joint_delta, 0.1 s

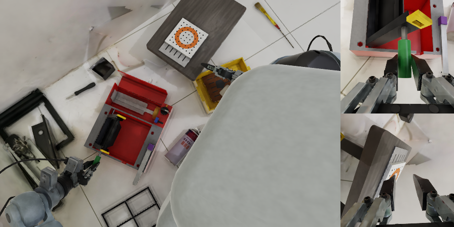R joints -131 48 27 107 -74 -28 27, 206 -358 229, 93 -1 -38, 34 44 83, 28. L joints 51 -46 -2 -87 2 23 75, 358 162 183, -10 -59 -80, -96 -16 23, 19. Camera 113 39 1200, 11 -17 -98, -85 -53 0

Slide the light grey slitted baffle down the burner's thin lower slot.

R534495518582464504314499 L500500500500500500500481
